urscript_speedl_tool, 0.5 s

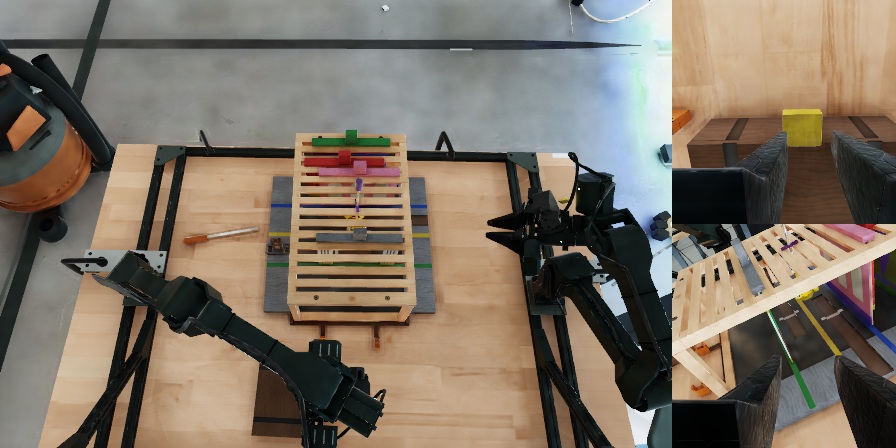R 310 833 363, -91 37 19, 32 31 90, 30. L -25 961 64, 1 100 -1, -5 -1 -100, 24. Camera 1047, 0 91 41, 100 0 0

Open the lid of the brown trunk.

speedl(in_tool([0.000, 0.000, 0.000, 0.00, 0.00, 0.00]), a=5) # right
rq_move(159) # right
speedl(in_tool([0.004, -0.008, 0.022, 0.00, -0.02, 0.00]), a=5) # left
rq_move(120) # left
